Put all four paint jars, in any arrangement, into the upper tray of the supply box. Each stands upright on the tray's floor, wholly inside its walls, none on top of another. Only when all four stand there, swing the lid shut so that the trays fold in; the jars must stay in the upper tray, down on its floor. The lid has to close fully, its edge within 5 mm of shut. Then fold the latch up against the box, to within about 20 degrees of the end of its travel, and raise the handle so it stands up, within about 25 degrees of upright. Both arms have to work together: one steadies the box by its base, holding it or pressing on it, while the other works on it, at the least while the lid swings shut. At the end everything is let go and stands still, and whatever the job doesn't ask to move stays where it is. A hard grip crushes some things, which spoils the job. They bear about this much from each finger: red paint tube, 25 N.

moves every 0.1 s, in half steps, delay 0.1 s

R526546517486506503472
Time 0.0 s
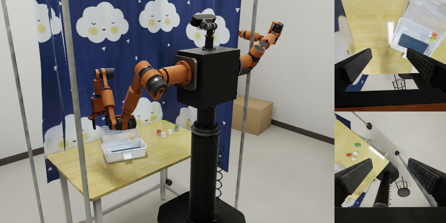C520 R600627763497600499599503485073e679556765 L402675659498600502576500565074e433649615

R556592531472510505472
R574610522472514505480
R578612511476512505500
R584612494481508508500
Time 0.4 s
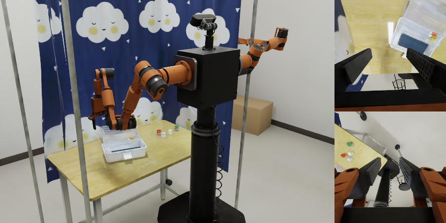C520 R611645769492598482598504479042e690565758 L402675659498600502576500565074e433649615

R587612480486508508500
R585608465490506508500
R584604453495504509500
R581600439497504510500
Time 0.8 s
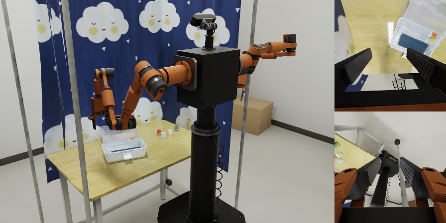C520 R629668765484595475596509475043e704573742 L402675659498600502576500565074e433649615

R578598432499502509500
R571592424504500509500
R564588418507502508500
R553584412507502508500
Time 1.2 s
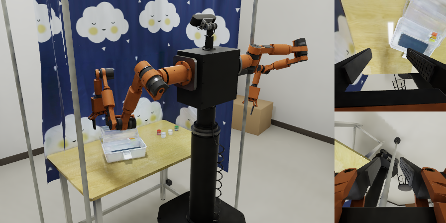C520 R645689751477595477595517474043e714578721 L402675659498600502576500565074e433649615

R544582407510500509500
R529578406513500510500e515538367
R516574407515500509500e504540367
R500570409516502508500
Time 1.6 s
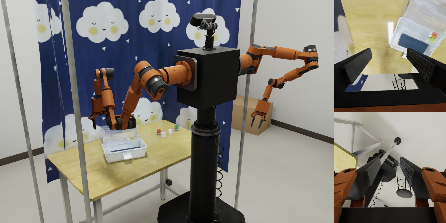C520 R654707732471595485594525477043e718584695 L402675659498600502576500565074e433649615

R487566410516502508500
R464558417517500510500
R448554424520502511500
R431546437524502512500
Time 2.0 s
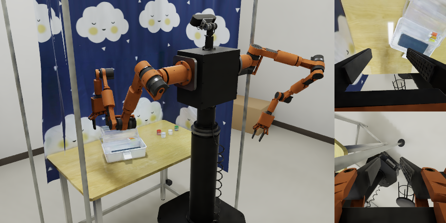C520 R650721714464593499592535481043e714592668 L402675659498600502576500565074e433649615

R415536446524502512500
R398526457526502511500
R387518466526502511500
R376504477529502512500
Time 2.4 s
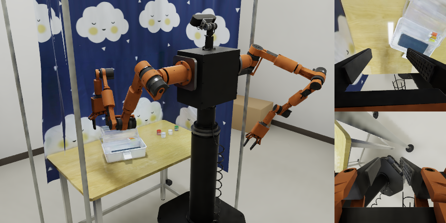C520 R632729704457589517589545489043e702602646 L402675659498600502576500565074e433649615

R369494486529502512500
R362480496529504512500
R357466504531504511500
R354450514532504511500
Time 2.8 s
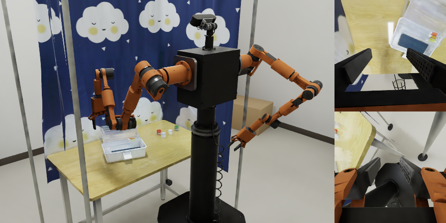C520 R604727701451579537585553499043e687611631 L402675659498600502576500565074e433649615

R353438521533504512500
R352424524533504512500
R353412527535504512500
R417446514520504507500
